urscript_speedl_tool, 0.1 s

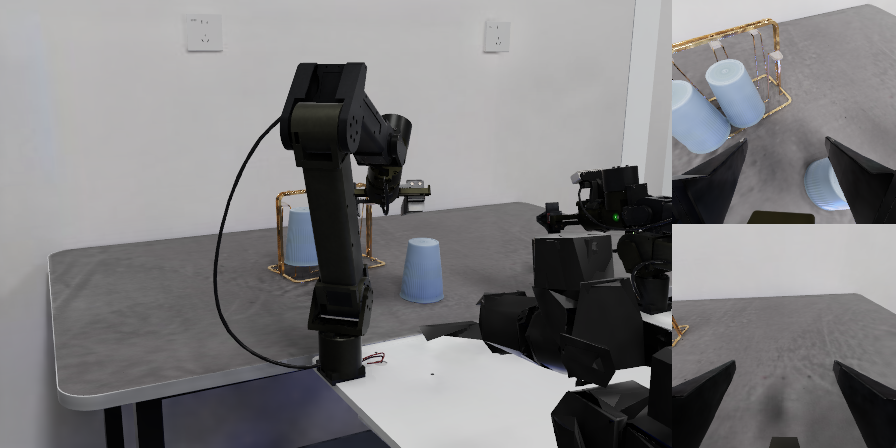R 467 327 1366, -37 24 90, 93 4 37, 94. L 85 287 1248, 2 61 79, 100 -2 -1, 78. Camera 449, 0 24 97, 100 0 0

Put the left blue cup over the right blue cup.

speedl(in_tool([0.000, 0.000, 0.000, 0.00, 0.00, 0.00]), a=5) # right
rq_move(2) # right
speedl(in_tool([0.040, -0.133, 0.025, 0.37, -0.09, -0.33]), a=5) # left
rq_move(58) # left
